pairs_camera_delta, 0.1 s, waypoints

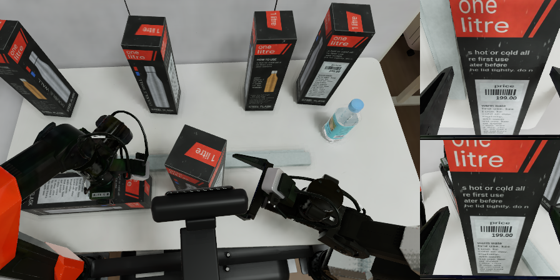R 39 81 579, -92 -33 22, 39 -84 37, 94. L -245 106 701, -3 40 92, 6 92 -40, 94. Camera 790, -2 -41 -91

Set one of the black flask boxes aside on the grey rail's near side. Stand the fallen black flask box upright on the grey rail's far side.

R: position x=+0 y=+0 z=+0 rotation rx=-0.3 ry=+0.2 rz=-0.2 grip=+1 | L: position x=+0 y=+9 z=+18 rotation rx=-0.7 ry=+1.4 rz=+0.9 grip=+1
